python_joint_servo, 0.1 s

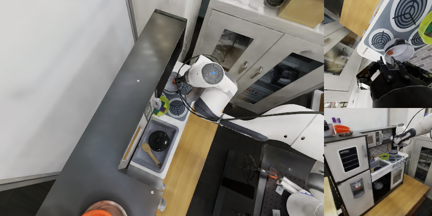R joints -22 54 -3 -63 -15 139 38, 778 -389 96, 27 -36 -89, 80 60 0, 34. Camera 744 28 841, 11 -28 -95, -93 -36 0
arm.servo_j([-0.386, 0.935, -0.059, -1.100, -0.269, 2.418, 0.666])
arm.gripper.move(0.034)

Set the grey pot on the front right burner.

arm.servo_j([-0.371, 0.959, -0.095, -1.153, -0.305, 2.541, 0.716])
